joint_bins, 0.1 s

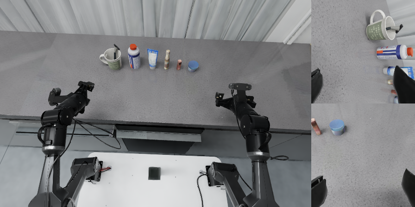R joints -7 49 -51 4 41 1, 275 -302 193, 82 -2 -57, -4 -100 -1, 90. L joints 6 48 -52 -12 46 -56, 259 293 193, 79 -3 -61, 54 -42 73, 81. Camera -109 8 795, 48 0 -88, 3 -100 2

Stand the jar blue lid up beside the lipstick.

done
